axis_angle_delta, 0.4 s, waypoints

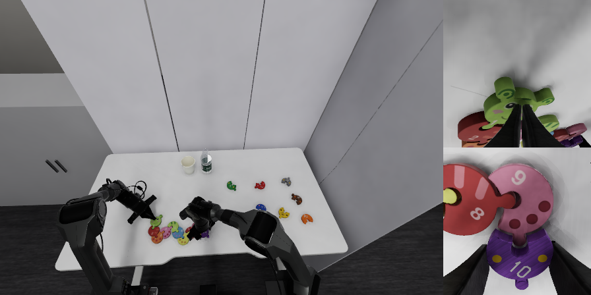R 228 37 23, -3 -4 -100, 67 -74 0, 49. L 303 268 27, -19 -51 -84, 67 -69 27, 0. Camera -81 -15 880, 69 -4 -72, -5 -100 1

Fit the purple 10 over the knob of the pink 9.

right position: -0.1 -0.1 -0.5; rotation: -0.18 -0.98 0.02 0.3; gripper: 3.9
left position: -0.2 0.1 -0.4; rotation: 0.90 0.19 -0.39 0.8
